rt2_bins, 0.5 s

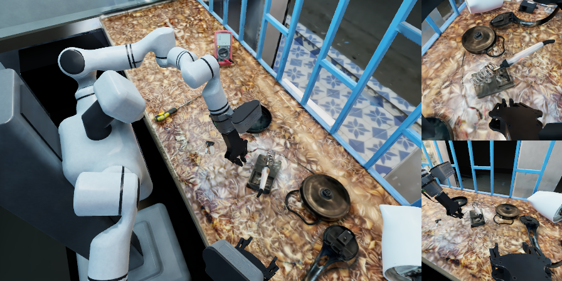R 238 -418 138, 74 30 -60, 39 -92 2, 62. L 358 -145 53, 22 -37 -90, -92 -38 -7, 14. Camera 72 -502 754, 27 54 -80, 90 -44 0

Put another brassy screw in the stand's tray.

0 128 128 128 128 128 128 0 116 166 128 154 136 92 201
